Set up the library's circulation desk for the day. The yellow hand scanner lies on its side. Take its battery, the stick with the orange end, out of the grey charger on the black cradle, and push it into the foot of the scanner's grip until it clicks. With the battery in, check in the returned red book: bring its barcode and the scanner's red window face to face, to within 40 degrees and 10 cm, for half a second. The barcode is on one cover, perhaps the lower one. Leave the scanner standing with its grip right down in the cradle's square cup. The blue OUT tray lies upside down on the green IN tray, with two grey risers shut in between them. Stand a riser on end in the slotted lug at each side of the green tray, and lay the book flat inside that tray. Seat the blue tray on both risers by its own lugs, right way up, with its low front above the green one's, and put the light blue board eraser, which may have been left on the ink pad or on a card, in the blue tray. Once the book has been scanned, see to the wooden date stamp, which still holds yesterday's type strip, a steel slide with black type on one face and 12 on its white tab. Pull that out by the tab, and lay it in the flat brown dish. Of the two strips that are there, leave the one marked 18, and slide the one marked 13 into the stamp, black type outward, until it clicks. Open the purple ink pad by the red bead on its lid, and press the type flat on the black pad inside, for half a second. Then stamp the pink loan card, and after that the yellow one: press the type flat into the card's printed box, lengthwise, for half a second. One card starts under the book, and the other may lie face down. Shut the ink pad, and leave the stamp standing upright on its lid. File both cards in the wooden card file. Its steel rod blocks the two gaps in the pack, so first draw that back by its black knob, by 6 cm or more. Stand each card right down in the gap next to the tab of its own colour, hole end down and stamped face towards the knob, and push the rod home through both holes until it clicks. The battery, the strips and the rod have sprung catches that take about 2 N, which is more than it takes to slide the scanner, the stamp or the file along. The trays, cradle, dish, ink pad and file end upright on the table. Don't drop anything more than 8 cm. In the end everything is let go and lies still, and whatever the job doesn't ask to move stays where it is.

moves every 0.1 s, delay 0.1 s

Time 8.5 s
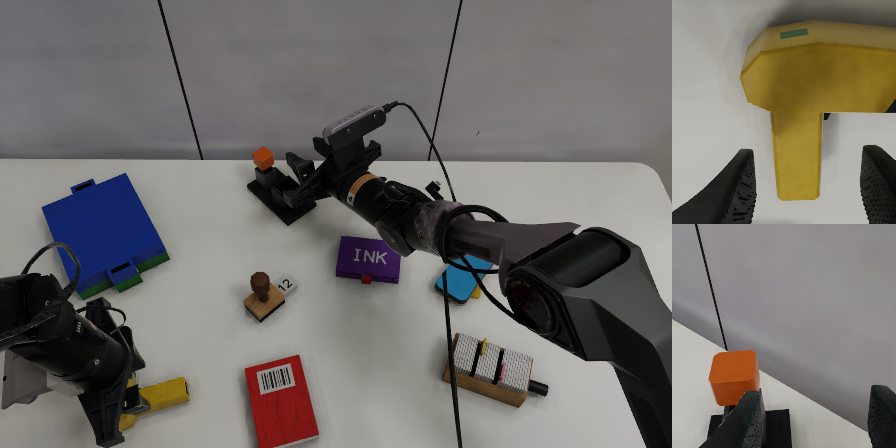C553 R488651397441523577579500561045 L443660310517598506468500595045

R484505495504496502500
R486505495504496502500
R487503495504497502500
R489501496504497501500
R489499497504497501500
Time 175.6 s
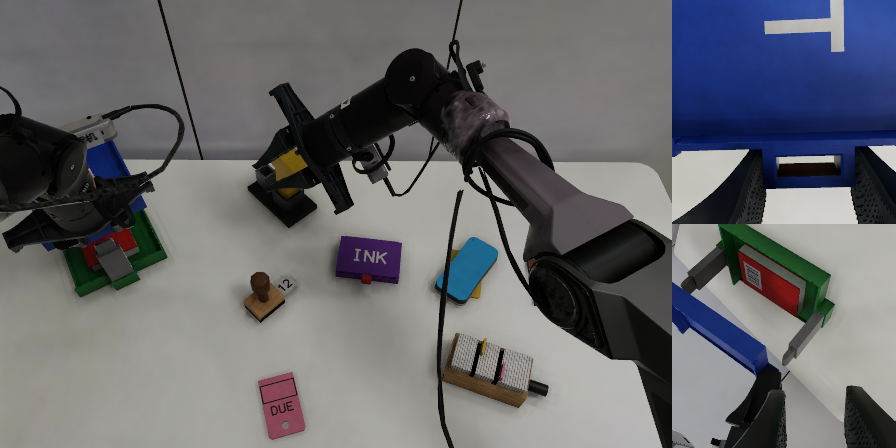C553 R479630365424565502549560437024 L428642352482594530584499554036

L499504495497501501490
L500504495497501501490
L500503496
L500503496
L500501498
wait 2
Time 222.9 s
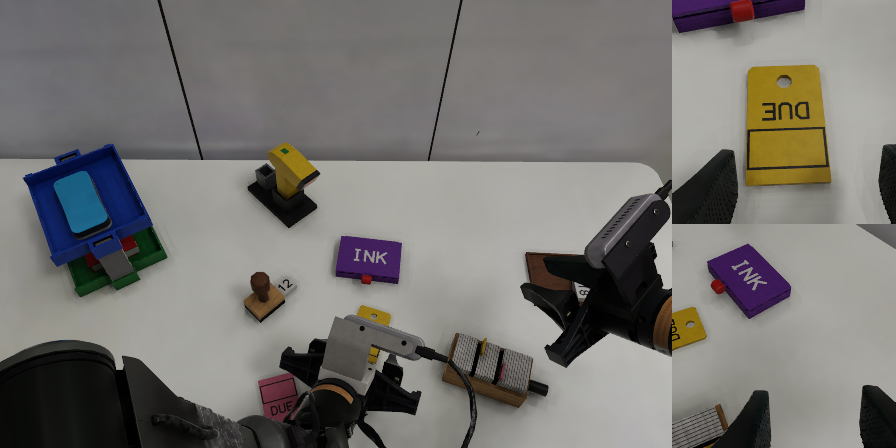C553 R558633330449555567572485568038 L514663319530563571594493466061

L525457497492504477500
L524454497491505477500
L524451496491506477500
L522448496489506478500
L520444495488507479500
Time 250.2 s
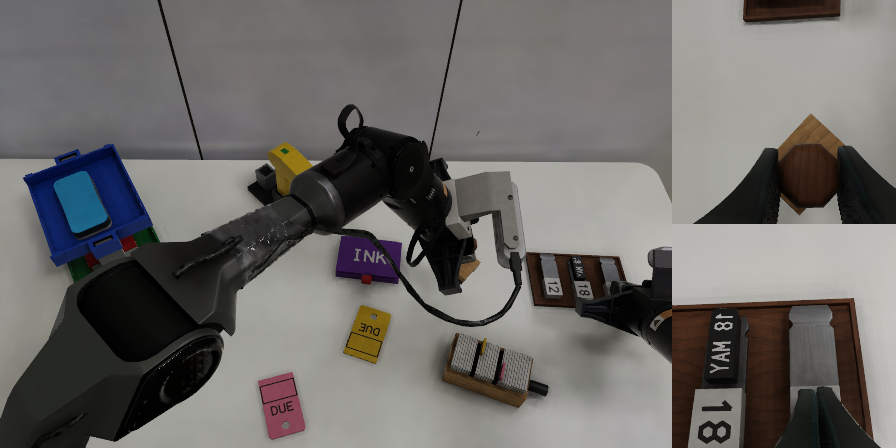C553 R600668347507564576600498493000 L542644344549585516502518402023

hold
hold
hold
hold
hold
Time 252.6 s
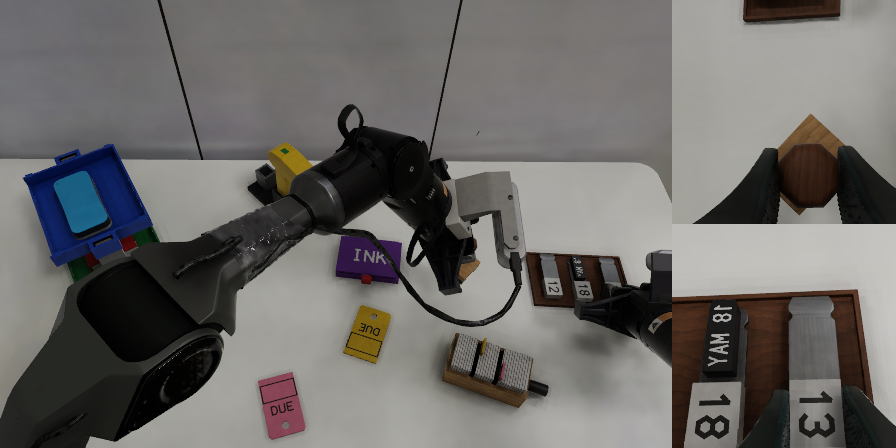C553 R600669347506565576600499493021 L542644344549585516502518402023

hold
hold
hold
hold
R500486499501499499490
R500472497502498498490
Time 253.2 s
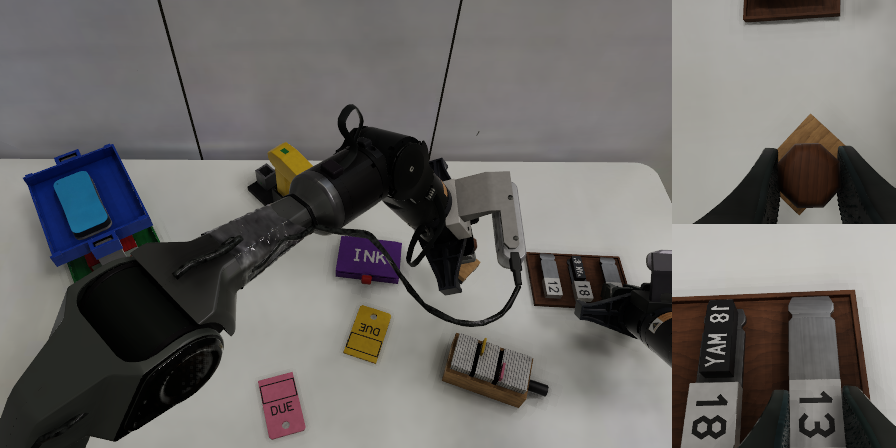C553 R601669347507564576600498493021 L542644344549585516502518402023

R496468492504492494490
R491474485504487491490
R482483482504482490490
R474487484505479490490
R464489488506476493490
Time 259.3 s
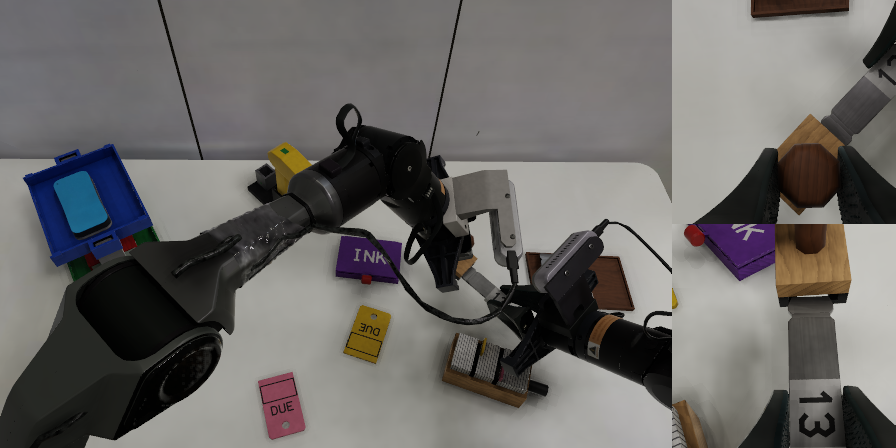C553 R554657336448555565572488568022 L541644345549585518502519402024

R503499500
R503499502
R500499502
R498499503
R497498505
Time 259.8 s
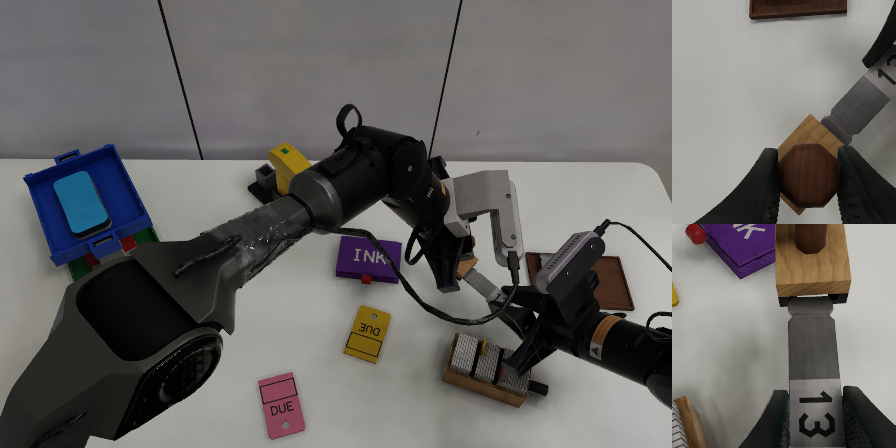C553 R554657336448555565572488568022 L541644345549585518502519402024

R495498506
R496498505
L497500505
R504503499 L489501515503498501490
R505503499 L488501516503497501490
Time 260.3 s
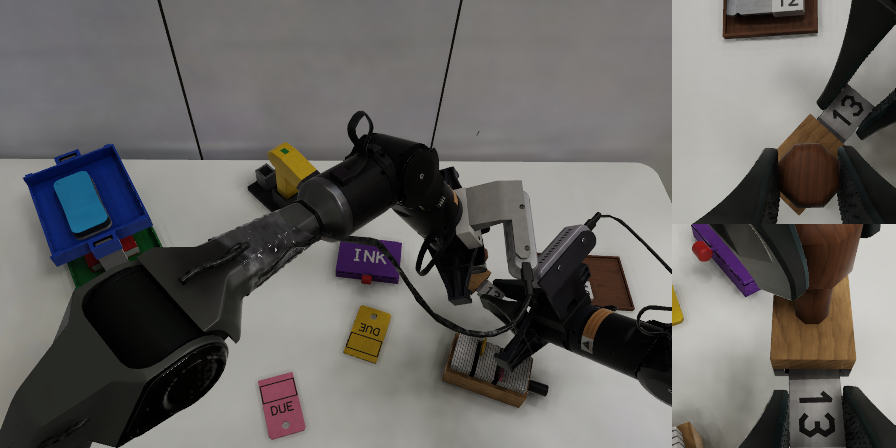C553 R551656338446553565571487569022 L544644340551585513500516401024

R505504499 L490501514502498501490
R504503499 L491501512
R503503499 L494501509
R503503498 L498501504
R502502498
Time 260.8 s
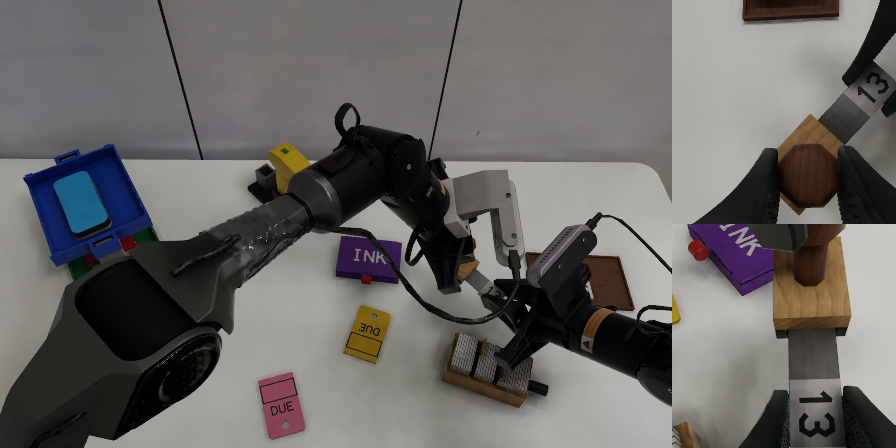C553 R552656338447554565571487569022 L541644344550585516503517401024

R501502499 L502500499
R501502499 L502500498
R501502499 L502501498
R501502499 L502501498
R500501498 L502501498
L502501498
L501502499
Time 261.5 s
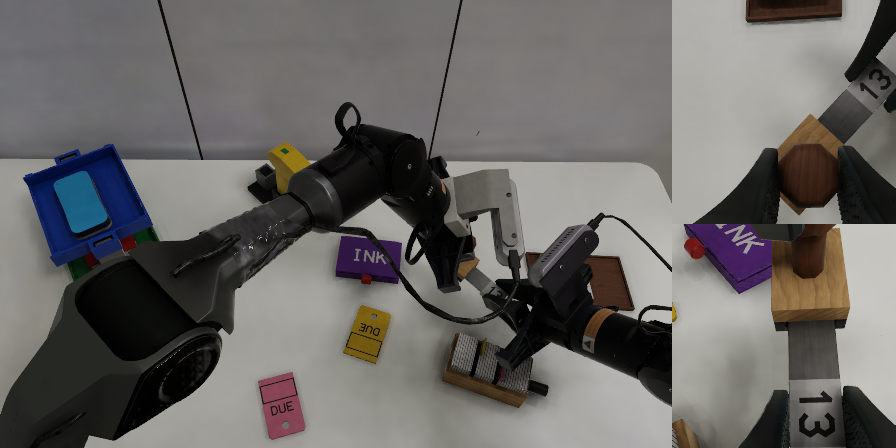C553 R552656338447554566572487568022 L541643344550585516502518402024

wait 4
R498500502
R496499504
R495499505
R494498507
R493497509
R494497509
R494497510502500501490
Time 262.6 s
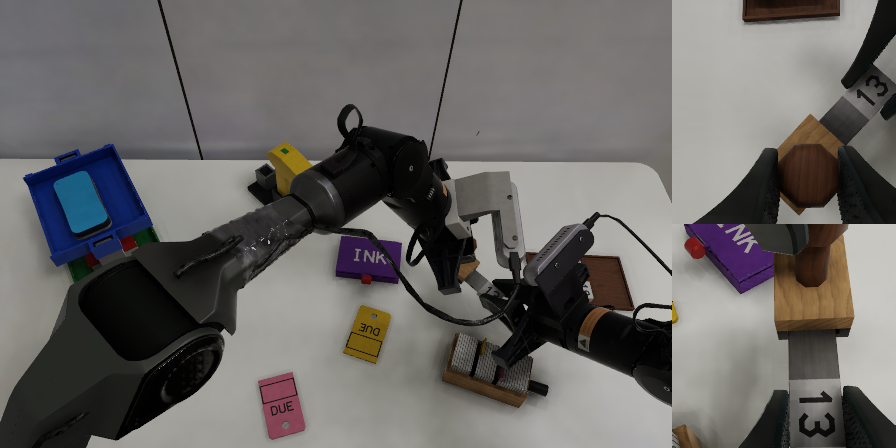C553 R551657338448555565572488568022 L542644344549585516501518402024

R493496510
R493496510
R493496510
R493496510
R494497510
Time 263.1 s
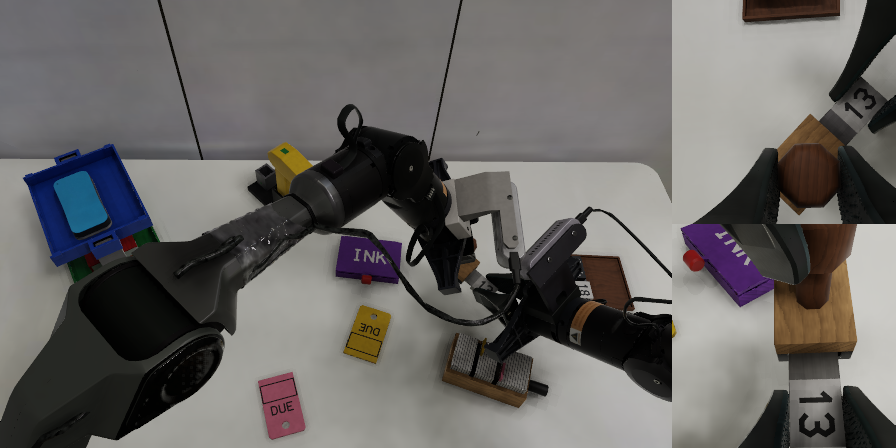C553 R549656340448554566572488568022 L542644344549585516501518402024

R493495509502499501490 L501499498
R493492509503499502490 L502500495
R493491510504499502490 L503500493499501500490
R492489510505499502490 L504501491
R491487511505498503490 L505501489498502500490
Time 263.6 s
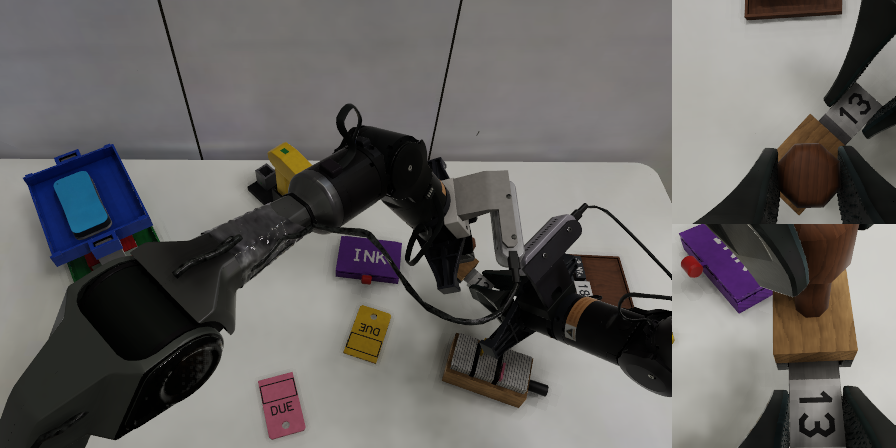C553 R548656342448554565572488568022 L541644344549585516502518402024

R491487511505498503490 L505502488497502500490
R493488510505499503490 L503502490
R493488510505499503490 L503502491
R494490508504499502490 L502501493498501500490
R496492507504499501490 L501501496
R497494506503499501490 L499501498499500500490
R497493507503499501490 L499500498
R499496506502500501490 L499500500
R500498504501500500490 L498500502500499500490
R500499503 L497500503
R499499503 L497500503
R499498504 L497500503
R499498504 L497500503
R499498504 L497500503
R499498504 L498500502
R499498503
R499499503
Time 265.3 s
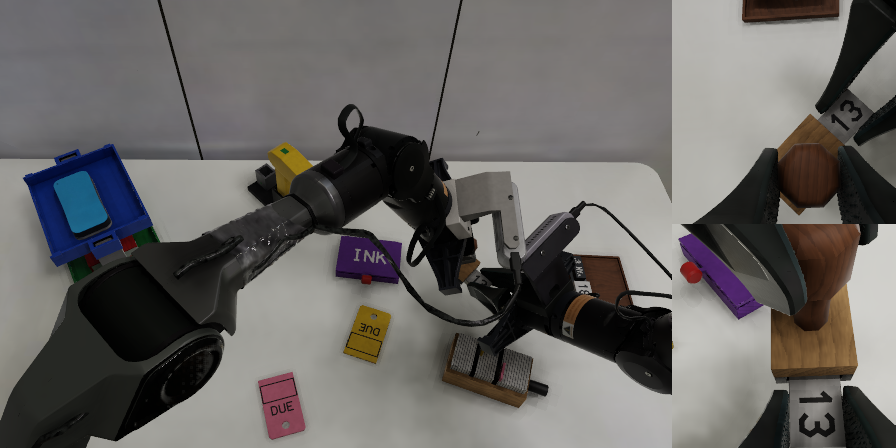C553 R548656342447554566573488568022 L542644344549585516502518402024

R499499502
R500499502
R500499501
hold
R500499500500500499514
R500499500500500499513
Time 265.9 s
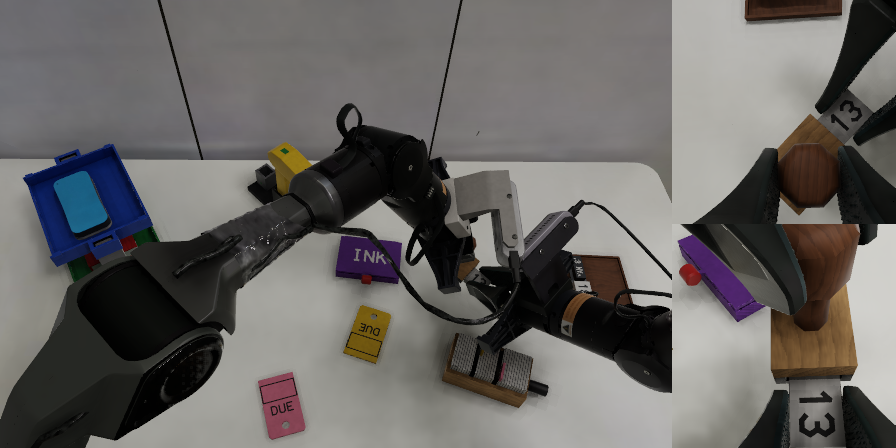C553 R548656343447554566572488568022 L541644344549585516502518402024

R500499500500500500511
hold
hold
hold
R508491491
R516482482500500499500
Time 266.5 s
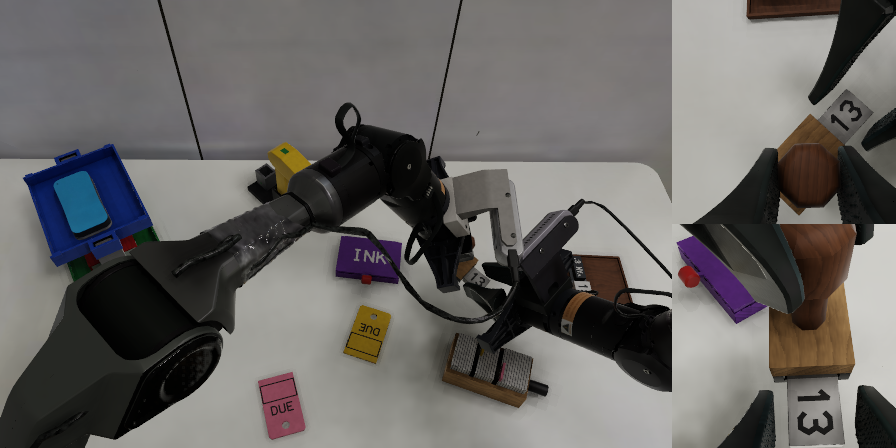C553 R548655343447553566573488568034 L541644345549585516502518402024

R518481479
R509481491500501499500 L487494501497497498490
R500479507500503499500 L473488504494494496490
R495476518501504500500 L464483507492492494490
R495481516501503500500 L472484509495493494490
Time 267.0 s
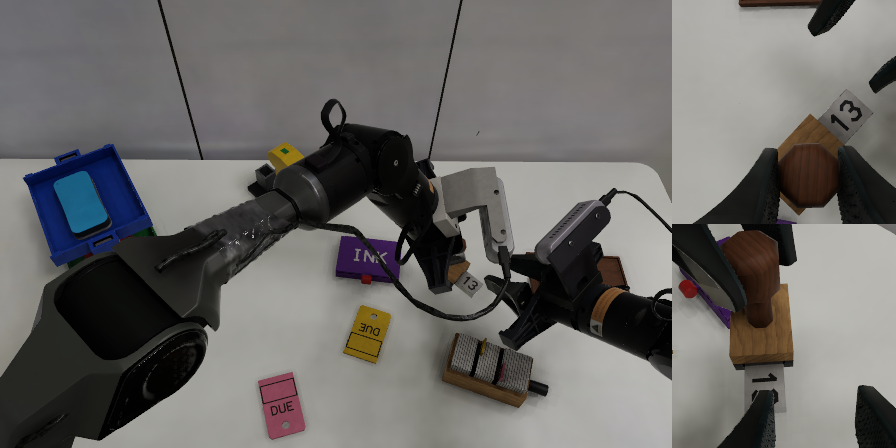C553 R552646342449552569574485566034 L536642344550585514506512401024

R492483518499504501500 L471489509497493495490
R489483521497506501500 L468493508497493497490
R486480526496508502500 L463495509497492497490
R490484520497507502500 L471495510499494497490
R488489518495508503500 L469495513501493497490
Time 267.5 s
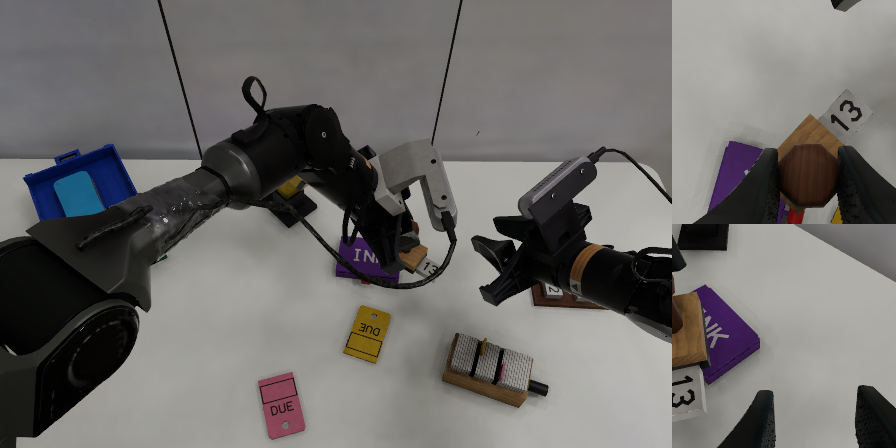C553 R548639351454553571578486561034 L522638346552584513518504402024

R485493518493509503500 L466495514502492498490
R481494520491511504500 L462495514502491498490
R486499515492509503500 L471496512502493499490
R487504511491509503500 L469497514503493499490
R485507509490510503500 L466498514504492500490
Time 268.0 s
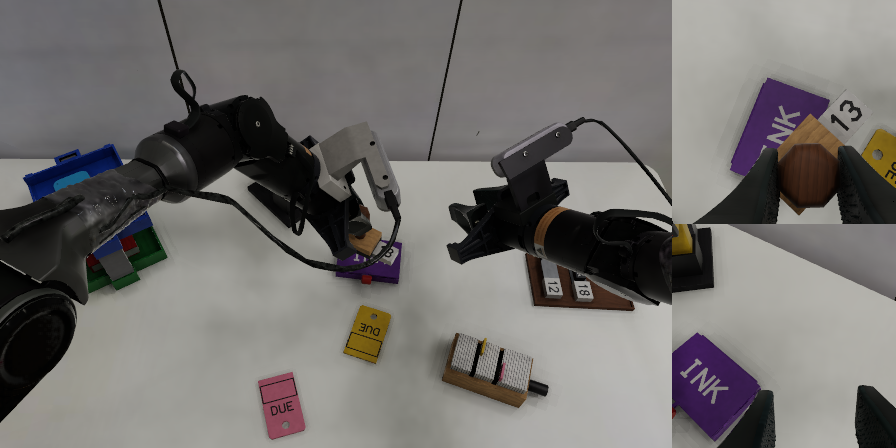C553 R542634358460557572585493553034 L508637351552583519529504404024

R481508509489511503500 L461498514505491500490
R485507507491509502500 L469498513504493500490
R485509505491509502500 L467499513505493501490
R484510504491510502500 L464501512505493502490
R480511503490511502500 L460503511505492503490
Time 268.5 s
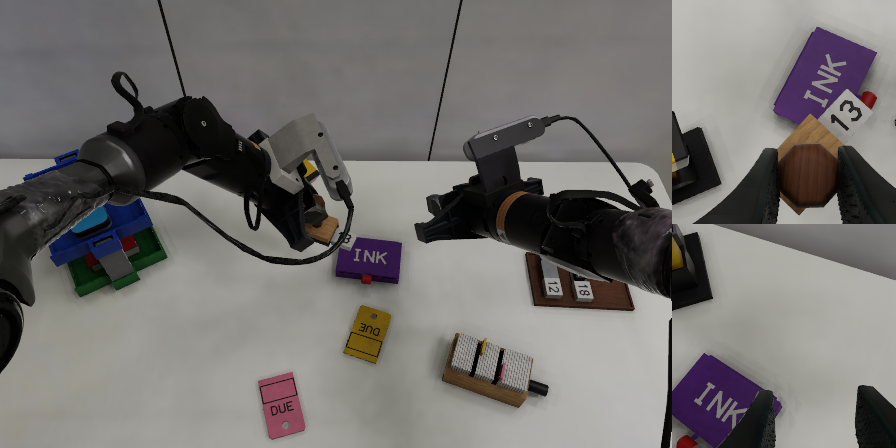C553 R535636362467563570591501542034 L494637354549583528539508408024

R485509502492509501500 L468502510505494502490
R485510499492510501500 L466504509505494503490
R483512497491511501500 L462507508505494504490
R480513496490513502500 L459509507504493505490
R485512496492510500500 L467507506504495504490
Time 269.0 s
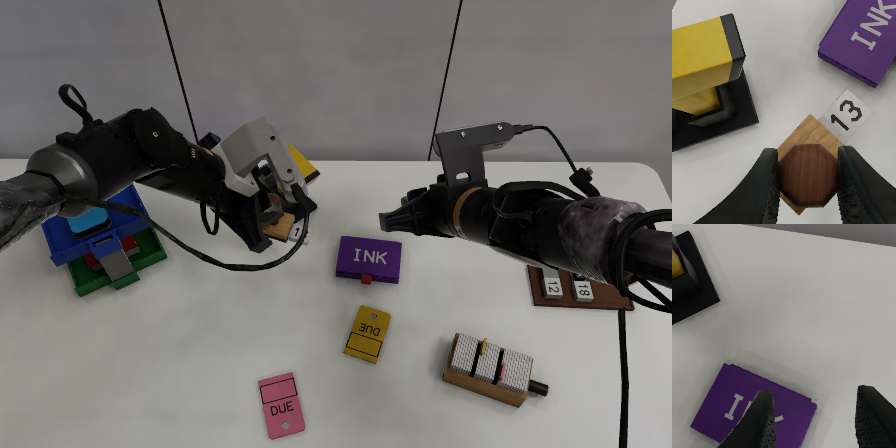C553 R527639362475570567596507528034 L480639356543583536547513413024

R482517491490513499500 L481503506503497503490
R477523486488516499500 L491500504503499502490
R482519488490513499500 L498499503
R484523483490514498500 L499500502
R486524481491513497500 L499500502
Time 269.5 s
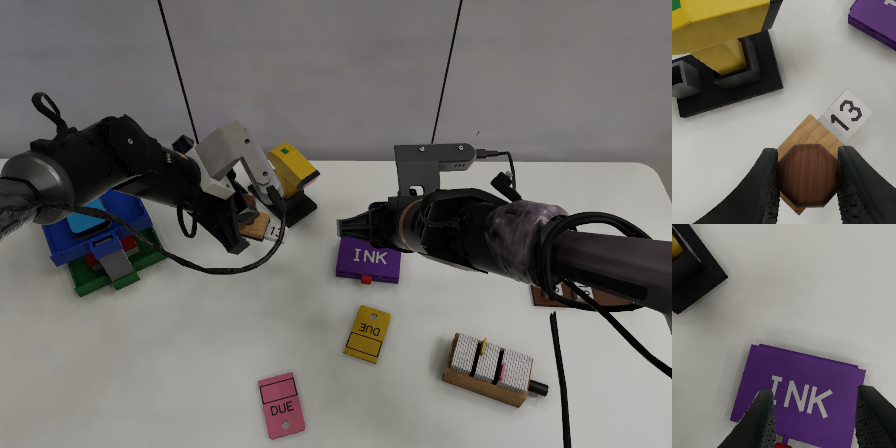C553 R518645358486578561599509512034 L473640357539583539551516415024

R487525481491514496500 L499500502
R490524480492512495500
R494520483494510495500
R497517485495509496500
R499514488496507496500
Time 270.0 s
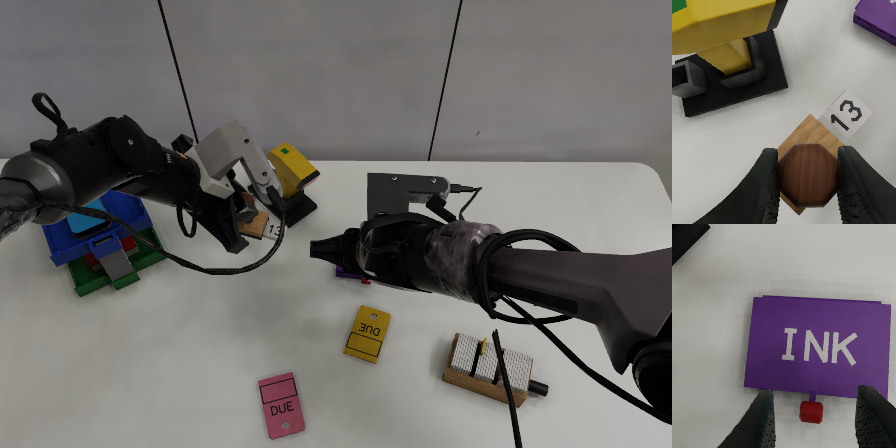C553 R513653351498584555600505496034 L473640358539583540550517415024

R500512490497506496500
R500510491497505497500
R500509492498505497500
R499509492498504497500
R500509492498504497500
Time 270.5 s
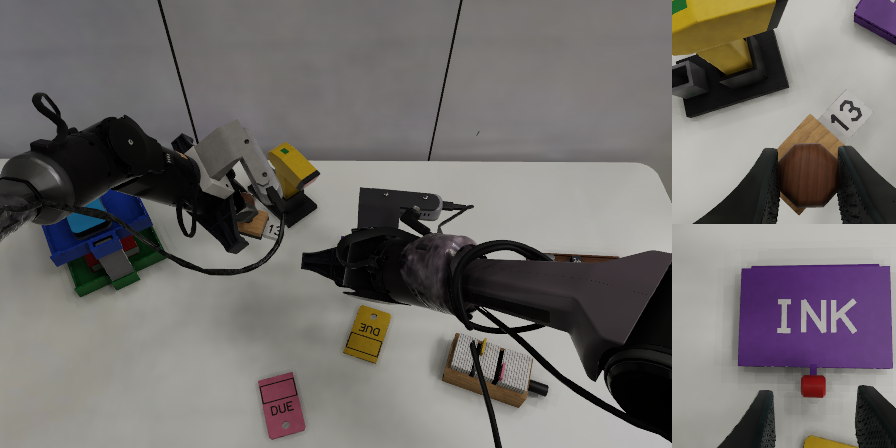C553 R512657348504585552599502490034 L473640358538583540550518415024

R500508493498503497500
R501506495498503498500
R502504497499502498500
R502503498
R502503498
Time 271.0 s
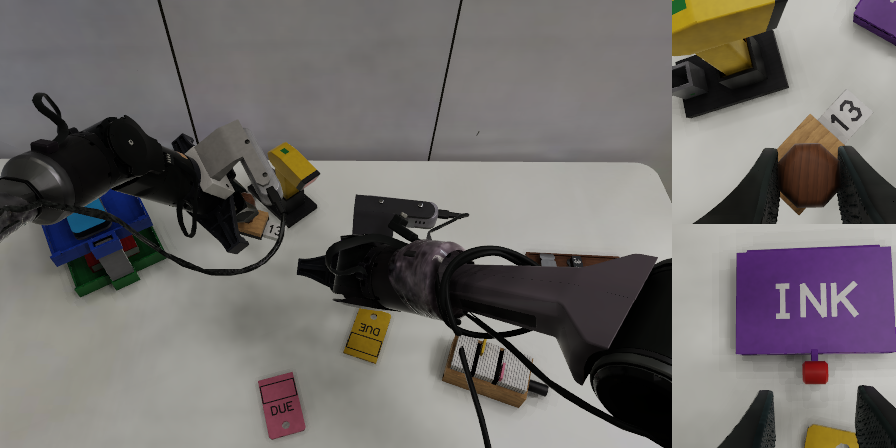C553 R512658346506586551599500487034 L473640358539583540550518415024

R502503498
R502503499
R501501500
hold
hold
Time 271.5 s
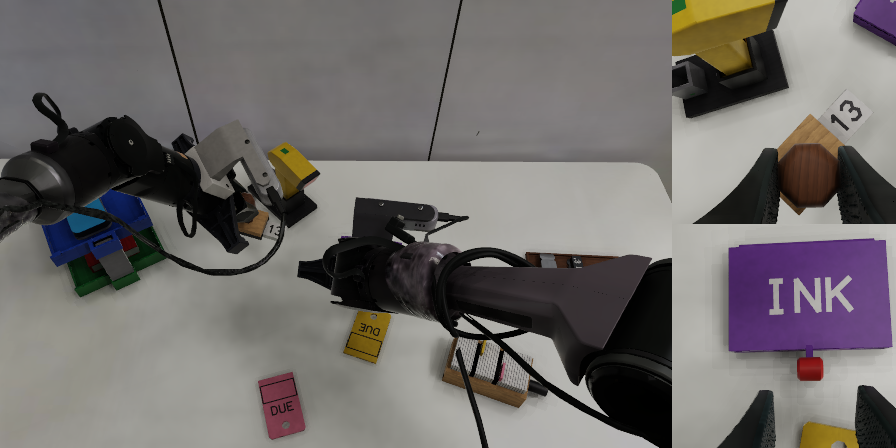C553 R512659346508586550599499486034 L473640358539583540550518415024

hold
hold
R501508503
R502514506499501500500
R503517507
R501512506
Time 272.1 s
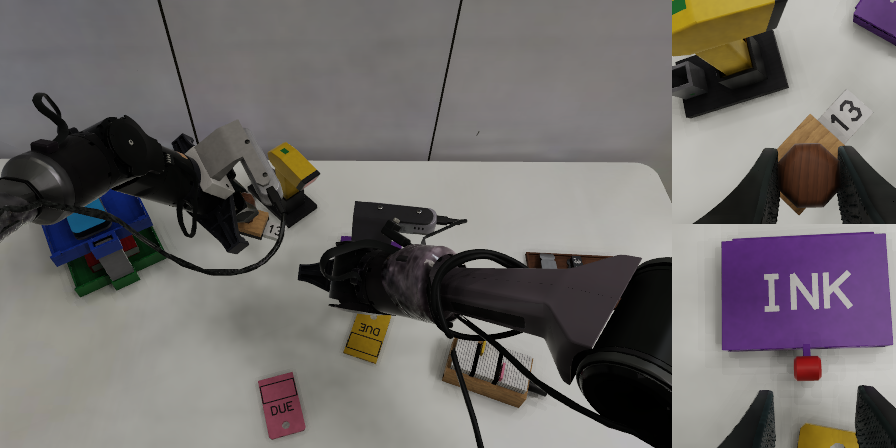C553 R513662346510587549599497485034 L473640358539583540550518415024

R501509508
R499507509
R499508509
R499507509
R499507508
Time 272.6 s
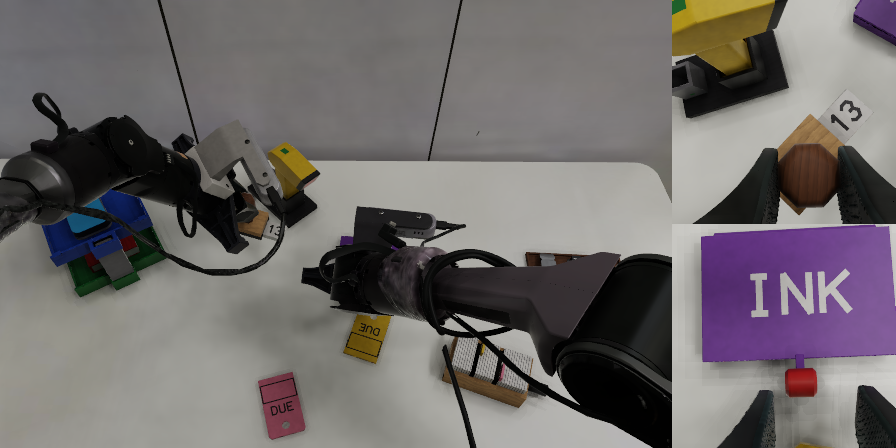C553 R513666347511587548599496485034 L473640358539583540550518415024

R499507508
R499506507
R499503506
R499500505
R498499505
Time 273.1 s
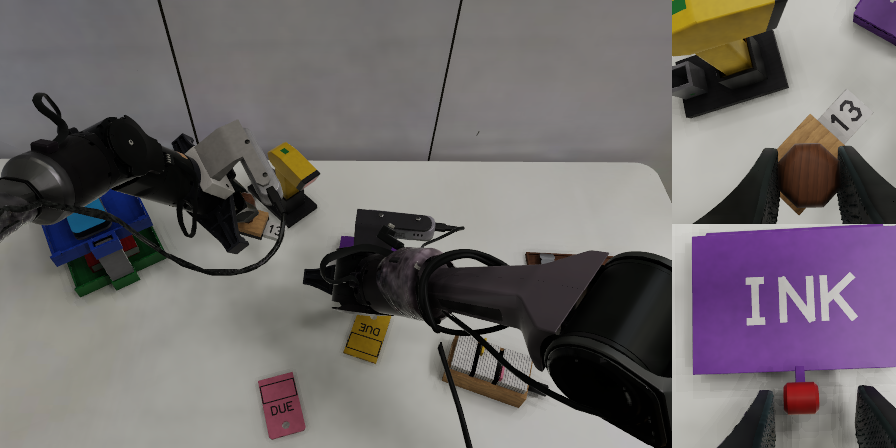C553 R514668348511587548599496485034 L473640358539583540550518415024

R498499505
R499499504501499501466
R500500502501500500466
R500500500500500500481
R501501500500500500487
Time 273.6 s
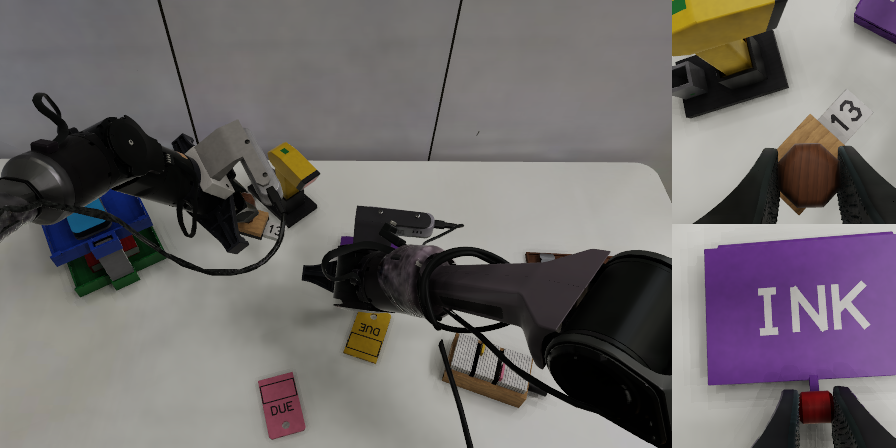C553 R513668350509586549599498485014 L473640358539583540550518415024

R500501500500500500487
R501500500500500500487
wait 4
R501494500500499500490
R501487501500497500490
R501482503
R501477505
R500476506
R500474508
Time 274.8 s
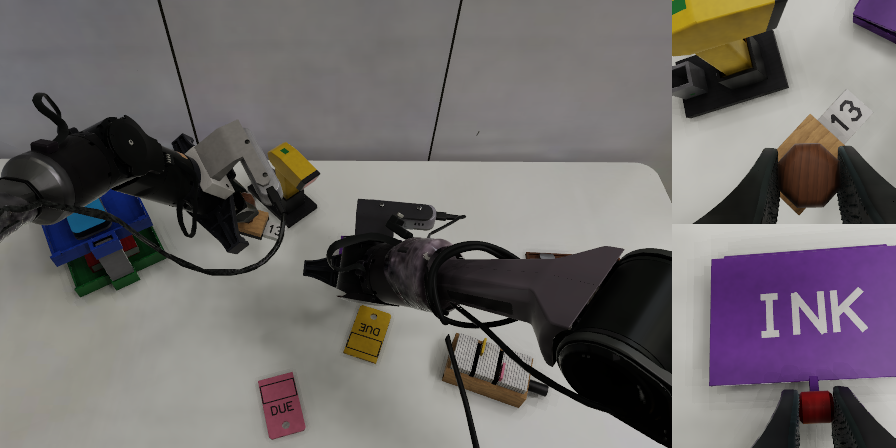C553 R513665351508587549599498488014 L473640358539583540550518415024

R500474511
R501474512
R501476514
R502478515
R502480516
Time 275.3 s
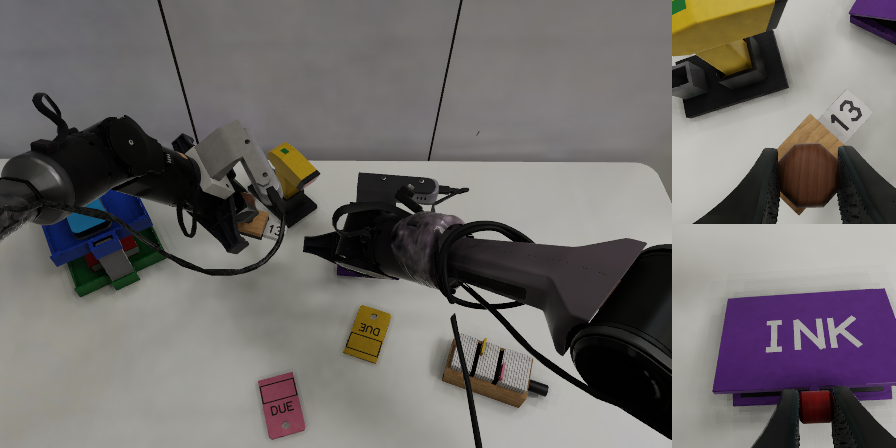C553 R513657355507586550599498488014 L473640358539583540550518415024

R502483517
R502487516
R502490515
R502492516
R502493517
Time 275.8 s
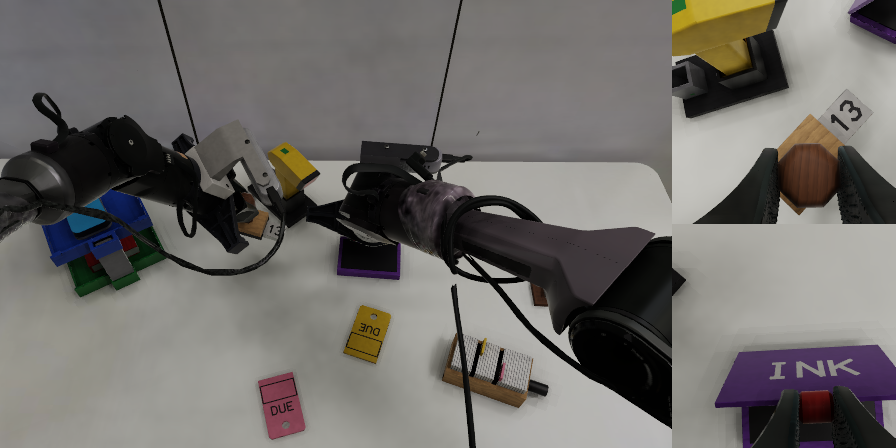C553 R514652363507586551599499489014 L473640358539583540550518415024

R502495511
R502497510
R502498509
R502499510
R501499506
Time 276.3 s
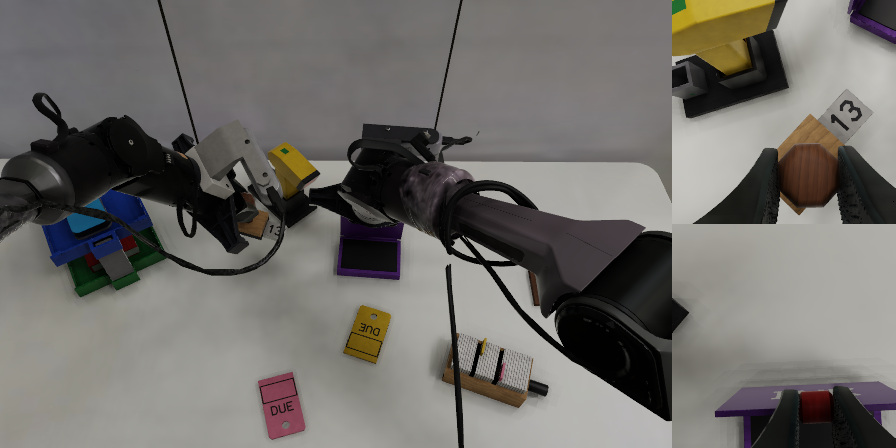C553 R515651369507586551599499489014 L473640358539583540550518415024

R501500505
R501500505499501500490
R502501506
R502501507
R502501505
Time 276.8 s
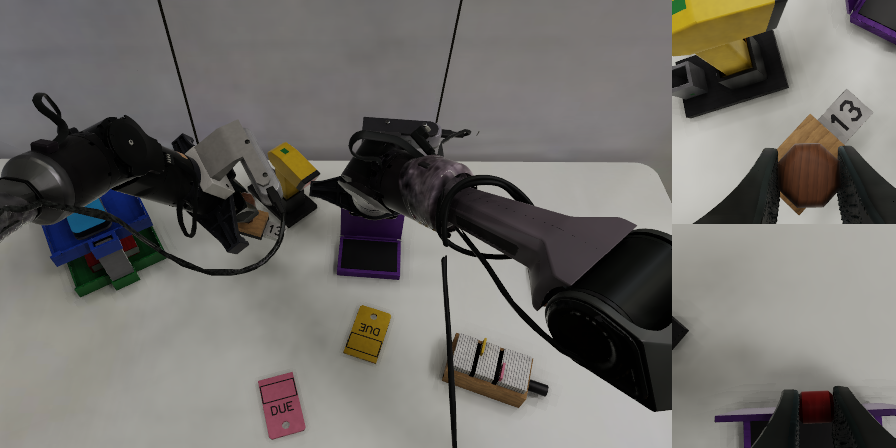C553 R515652372507586551599499489014 L473640358539583540550518415024

R501501502
hold
hold
hold
R501500498
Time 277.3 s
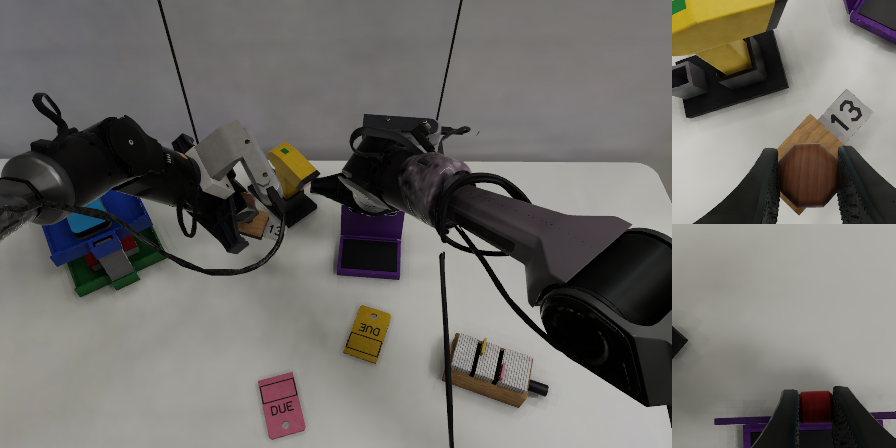C553 R515652374507586551599499489014 L473640358539583540550518415024

hold
hold
hold
hold
hold
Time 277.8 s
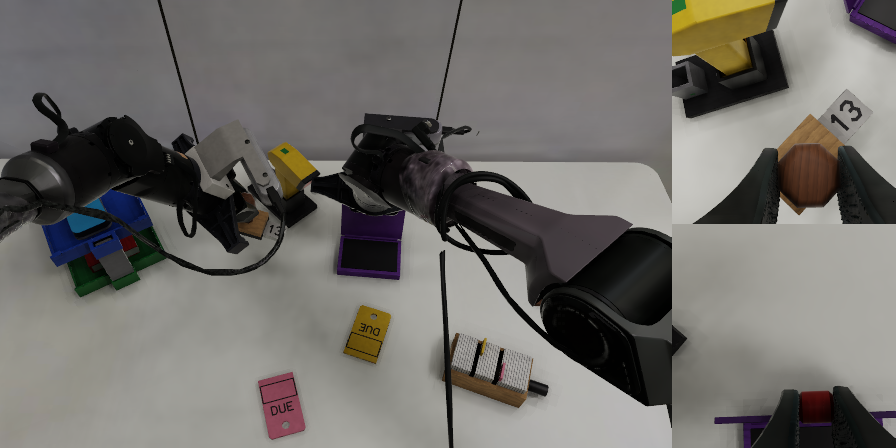C553 R515652373507586550599499488014 L473640358539583540550518415024

R500500500500500499519
R500500500500500499519
R500500500500500500515
hold
R498499501
hold
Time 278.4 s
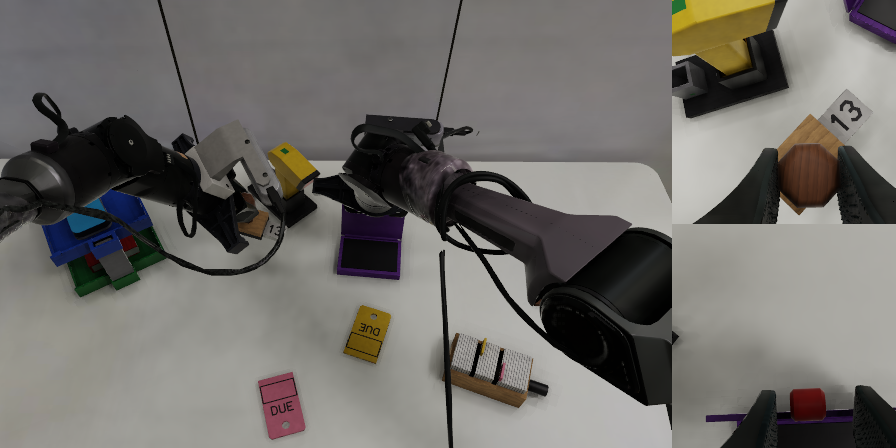C553 R516652373508587549599498487032 L473640358539583540550518415024

hold
R502485500502501501500 L508507493493500499490
R505470500503502502500 L516514486487499497490
R506464500504503503500 L519516484485499497490
R516466508505505503500 L522520483484499498490
R525472517505507503500 L524521484483499499490
R533477524504509504500 L526523484482499500490
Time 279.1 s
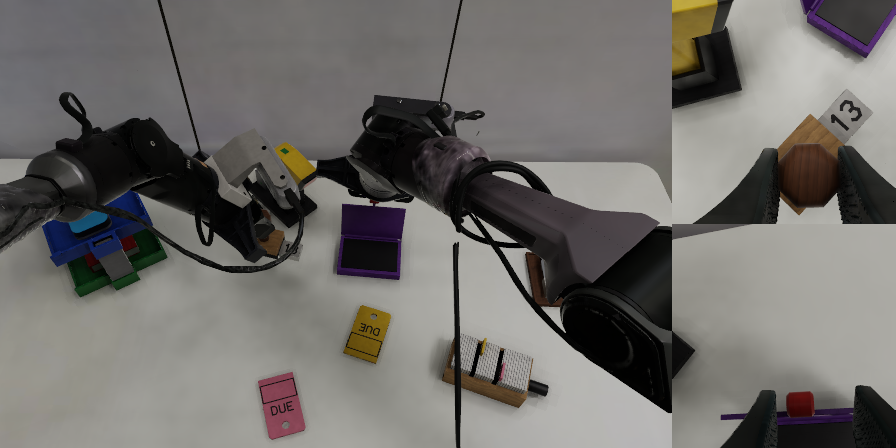C553 R518644374507585552599501485032 L479644353541587528552504415024

R525483518503507503500 L518517488487499500490
R527489513502507501500 L524514494491500501490
R531495511500507500500 L531512500494501501490
R537498512500508500500 L540512503495502501490
R530498509500507500500 L530510501496502501490
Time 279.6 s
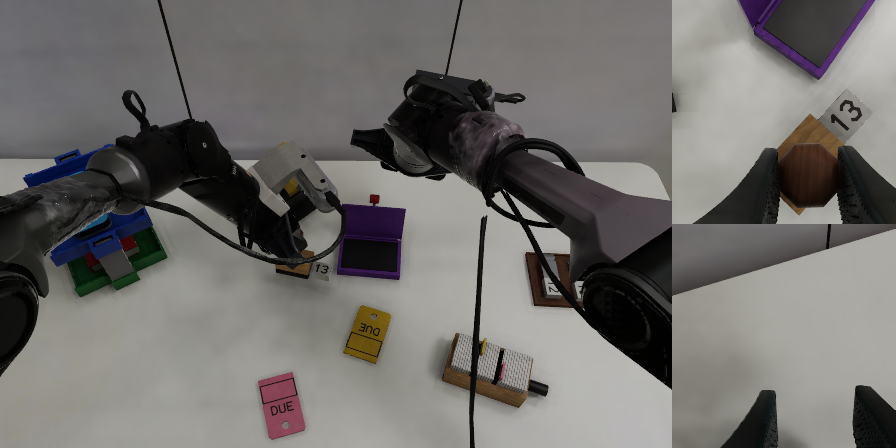C553 R530640382511584553596504474032 L490649351540590517553492415024

R530506504498506498500 L530506504499503500490
R530514498495505497500 L532502509503505500490
R533521495493506496500 L539500513506506499490
R527518496495505497500 L530500510505505499490
R517512496496503498500 L530500510506504499490
